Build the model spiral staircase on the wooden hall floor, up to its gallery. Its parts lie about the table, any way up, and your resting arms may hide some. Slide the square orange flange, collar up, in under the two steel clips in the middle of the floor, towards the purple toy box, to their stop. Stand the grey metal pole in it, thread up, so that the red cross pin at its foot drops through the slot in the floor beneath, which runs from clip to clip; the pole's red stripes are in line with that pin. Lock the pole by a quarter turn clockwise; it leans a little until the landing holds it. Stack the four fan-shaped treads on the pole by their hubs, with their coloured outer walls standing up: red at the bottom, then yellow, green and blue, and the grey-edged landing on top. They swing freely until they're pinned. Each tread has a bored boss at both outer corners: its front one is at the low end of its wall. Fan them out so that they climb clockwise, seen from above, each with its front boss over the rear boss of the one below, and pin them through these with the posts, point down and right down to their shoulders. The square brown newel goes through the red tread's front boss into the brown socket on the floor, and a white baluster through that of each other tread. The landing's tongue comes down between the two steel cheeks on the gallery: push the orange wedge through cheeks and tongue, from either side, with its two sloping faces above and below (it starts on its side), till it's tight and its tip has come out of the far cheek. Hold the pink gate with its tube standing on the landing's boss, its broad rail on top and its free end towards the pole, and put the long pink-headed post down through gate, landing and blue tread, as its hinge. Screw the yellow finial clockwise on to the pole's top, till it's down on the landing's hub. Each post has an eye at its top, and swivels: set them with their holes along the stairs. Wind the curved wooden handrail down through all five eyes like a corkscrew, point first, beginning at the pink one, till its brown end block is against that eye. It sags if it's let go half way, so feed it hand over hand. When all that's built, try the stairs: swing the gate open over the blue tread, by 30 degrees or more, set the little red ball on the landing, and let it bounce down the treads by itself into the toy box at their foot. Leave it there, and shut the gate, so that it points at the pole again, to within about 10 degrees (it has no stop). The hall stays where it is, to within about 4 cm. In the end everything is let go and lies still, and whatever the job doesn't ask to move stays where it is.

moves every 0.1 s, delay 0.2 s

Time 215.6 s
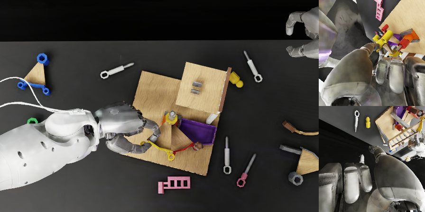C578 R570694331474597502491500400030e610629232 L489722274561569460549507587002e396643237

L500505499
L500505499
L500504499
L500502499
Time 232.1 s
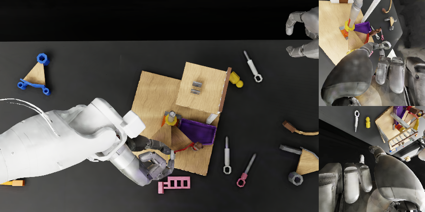C578 R570694331474597502491500400030e610629232 L500714265585548521525499403009e403638244

hold
L499501500e501497501
L497503499501498502494e503489503
L496503500501497503494e503487503
L498500501e501494502
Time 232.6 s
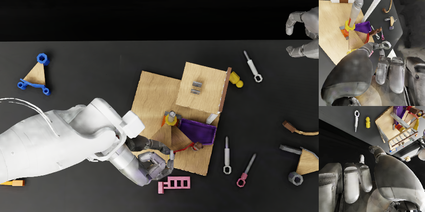C578 R570694331474597502491500400030e610629232 L499715264584549523526499404009e404637245

hold
hold
hold
hold
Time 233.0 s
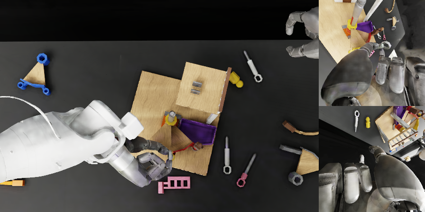C578 R570694331474597502491500400030e610629232 L499715264583551524527500404009e404635245

L501501499501501500494
L502503499502501500494
L502503499
L501503499
L501503500
L501503500501500500494e504496503
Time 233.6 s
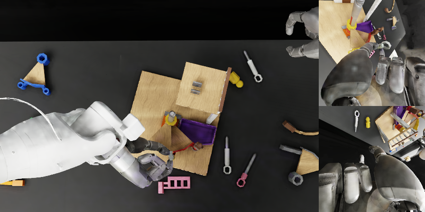C578 R570694331474597502491500400030e610629232 L499716264583550524527502404009e405635246

L501504500e504496504
L501503500
L500504500
L500504499
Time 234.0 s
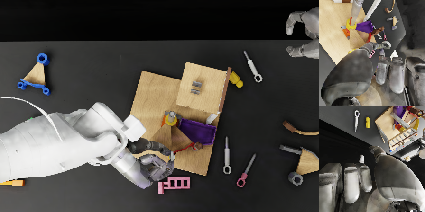C578 R570694331474597502491500400030e610629232 L500717264583550525527503404009e406634247

L500505499501501501494
L500505499
L500504499
L500505499
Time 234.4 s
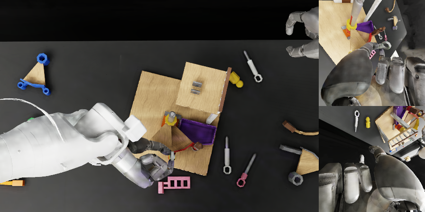C578 R570694331474597502491500400030e610629232 L500719264583550525527504404009e407635247

L500505499
L500504498
L501504498
L501504499
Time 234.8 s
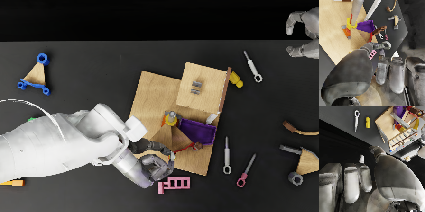C578 R570694331474597502491500400030e610629232 L500721264583550525527504404009e407636247

L500504499
L500504499
L500504499
L500504499
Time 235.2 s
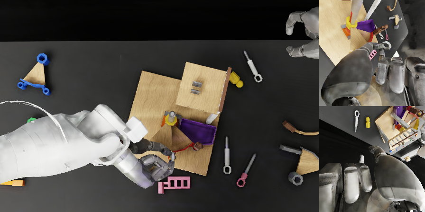C578 R570694331474597502491500400030e610629232 L501722264583550525526504404009e408637248

L500504499
L500504499
L500504499
L500504499
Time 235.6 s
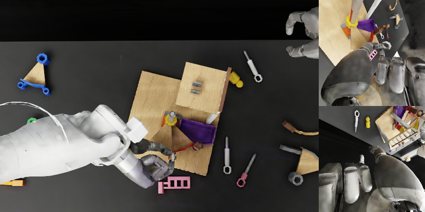C578 R570694331474597502491500400030e610629232 L501723264583550525526504404009e408638248

L500504499
L500505499
L500504499
L500504499
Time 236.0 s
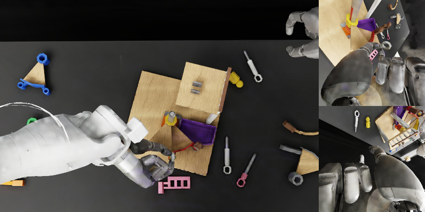C578 R570694331474597502491500400030e610629232 L501725264583550525526504404009e409638248

L500500500
L500500500
hold
hold
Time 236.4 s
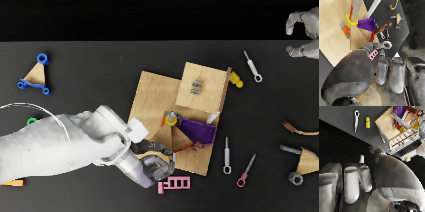C578 R570694331474597502491500400030e610629232 L501725264583550525526504404009e409639248

hold
L500499500
L500498500
hold
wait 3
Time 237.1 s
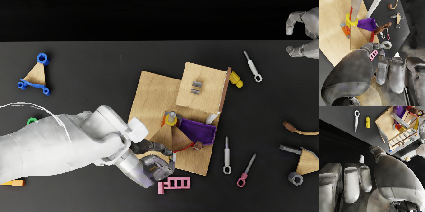C578 R570694331474597502491500400030e610629232 L501725264583550524526504404009e409639248

L499498500499499497495
L498497500498499495495
L498501500499499497495
L500503500
L500504500
L500504500499500499495
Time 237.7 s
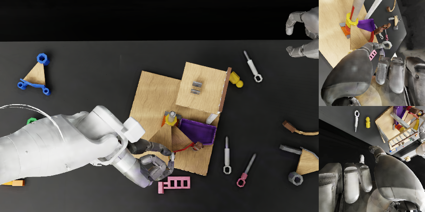C578 R570694331474597502491500400030e610629232 L500725264585547525528501404009e408640248

L500503500
L500504500
L499504500e498507497
L499502500e497506497
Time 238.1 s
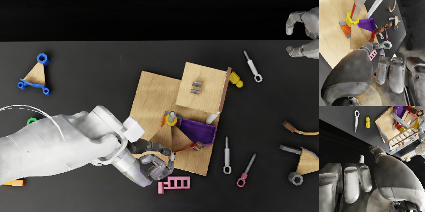C578 R570694331474597502491500400030e610629232 L500726265585546525528500404009e408641248

L499502499
hold
L500500500
hold
